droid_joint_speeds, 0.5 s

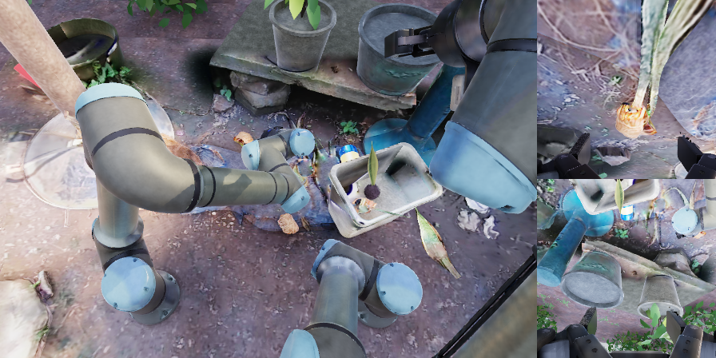R joints 64 -131 75 -78 -76 -24, 258 -231 683, 71 -6 -70, -4 99 -13, 73. L joints 29 -68 111 -124 -46 -104, 529 42 84, 55 45 -71, -64 77 0, 87. Camera -149 1 986, 50 -1 -87, 1 -100 2

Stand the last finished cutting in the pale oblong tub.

[0.00, 0.00, 0.00, 0.00, 0.00, 0.00, 0.16, 0.15, 0.19, 0.06, -0.40, 0.02, 0.21, 0.00]
